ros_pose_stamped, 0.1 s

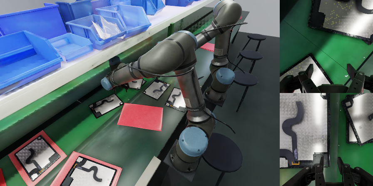R 503 -192 32, 6 11 -99, 100 2 6, 39. L 624 132 31, 3 -11 -99, -77 -63 5, 88. Camera 18 680 790, 43 -58 -69, -80 -60 0
right_pose: {position: {x: 0.5029, y: -0.1917, z: 0.0316}, orientation: {x: -0.697, y: -0.714, z: -0.059, w: 0.018}}
right_gripper: {position: 0.0386}
left_pose: {position: {x: 0.6235, y: 0.1319, z: 0.0310}, orientation: {x: 0.903, y: -0.426, z: 0.034, w: 0.044}}
left_gripper: {position: 0.0876}

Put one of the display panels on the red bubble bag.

right_pose: {position: {x: 0.5524, y: -0.1537, z: 0.0272}, orientation: {x: -0.615, y: -0.788, z: -0.044, w: 0.001}}
right_gripper: {position: 0.0382}
left_pose: {position: {x: 0.6762, y: 0.0815, z: 0.0237}, orientation: {x: 0.877, y: -0.479, z: 0.007, w: 0.037}}
